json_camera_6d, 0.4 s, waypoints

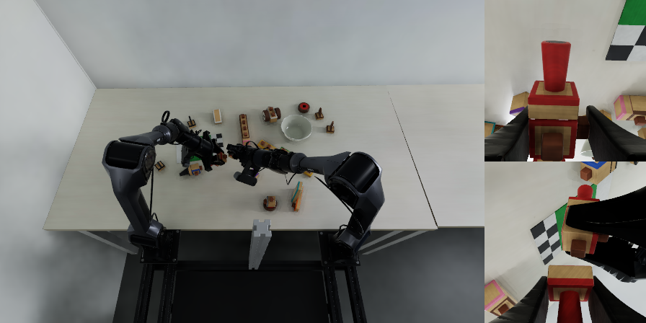R -29 -32 944, -61 -14 78, -72 -31 -62, 30. L -85 -15 978, 60 35 72, -11 -85 51, 42. Camera 934, 0 -48 -88
{"right": {"position": [-0.029, -0.032, 0.944], "rotation": [-0.332, 0.939, -0.086, -0.721, -0.311, -0.620], "gripper": 0.030}, "left": {"position": [-0.085, -0.015, 0.978], "rotation": [-0.794, 0.384, 0.471, -0.111, -0.854, 0.509], "gripper": 0.042}}

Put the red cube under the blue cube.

{"right": {"position": [-0.041, -0.026, 0.946], "rotation": [-0.332, 0.939, -0.090, -0.707, -0.311, -0.635], "gripper": 0.000}, "left": {"position": [-0.081, -0.013, 0.982], "rotation": [-0.786, 0.410, 0.462, -0.129, -0.841, 0.526], "gripper": 0.000}}
